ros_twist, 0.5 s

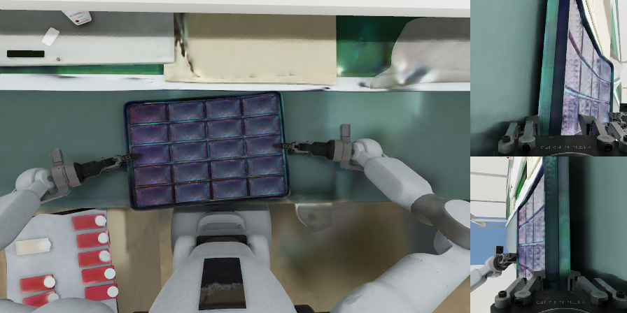R 352 -193 36, 11 96 -26, 1 -26 -97, 25. L 320 288 28, 30 -88 -38, 12 -36 92, 47. Camera 291 0 950, 3 -5 -100, -1 -100 5

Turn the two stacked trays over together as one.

right_twist: {linear: {x: 0.000, y: 0.000, z: 0.000}, angular: {x: 0.00, y: 0.00, z: 0.00}}
right_gripper: {position: 0.000}
left_twist: {linear: {x: 0.003, y: 0.001, z: 0.007}, angular: {x: -0.16, y: -0.18, z: -0.04}}
left_gripper: {position: 0.000}
